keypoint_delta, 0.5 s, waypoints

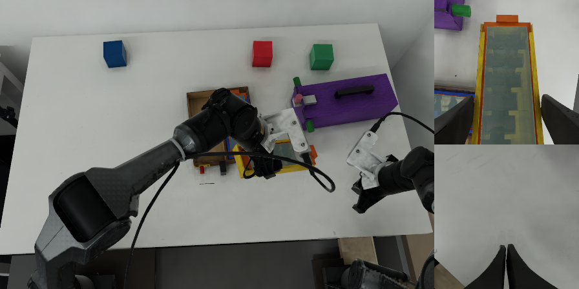R 316 800 209, -14 98 12, 64 0 77, 0. L 106 722 265, 38 92 3, 23 -6 -97, 69. Camera 853, 0 93 37, 100 0 0

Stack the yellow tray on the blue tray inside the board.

R500500500 L477487508483508606461494507
